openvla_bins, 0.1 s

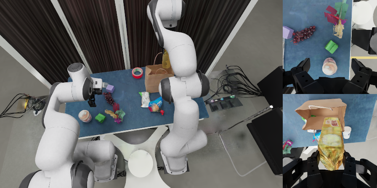R 170 -278 982, 6 76 64, 100 -7 -1, 44. L -301 36 992, 1 49 87, 11 86 -49, 85. Camera 1202, -2 -47 -88

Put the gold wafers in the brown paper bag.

128 133 139 127 131 127 75 128 128 128 128 128 128 255
